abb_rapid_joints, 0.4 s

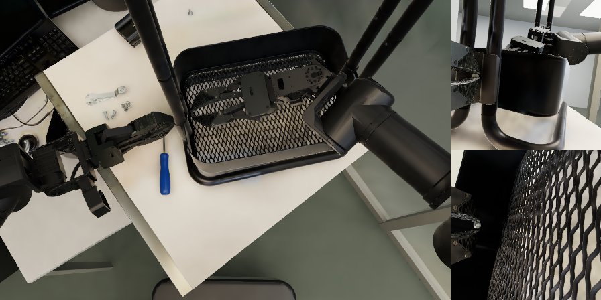R joints -80 -32 90 -71 128 11 -54, 514 65 108, -11 90 -42, -94 -23 -24, 13. L joints -30 58 -40 -88 -30 -45 6, 499 115 103, 44 -90 -4, -13 -2 -99, 5. Camera 226 -4 806, 29 1 -96, 2 -100 0
T_ROB_R: MoveAbsJ [-79.9,-32.2,90.4,-71.3,128.5,11.2,-54.1], vmax, fine, tool0;
T_ROB_R: g_MoveTo 12.8;
T_ROB_L: MoveAbsJ [-29.5,57.7,-39.6,-87.6,-29.8,-45.5,5.5], vmax, fine, tool0;
T_ROB_L: g_MoveTo 4.9;

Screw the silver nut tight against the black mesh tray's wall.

T_ROB_R: MoveAbsJ [-80.0,-32.1,90.4,-70.8,128.5,11.2,-54.6], vmax, fine, tool0;
T_ROB_R: g_MoveTo 12.1;
T_ROB_L: g_MoveTo 5.1;
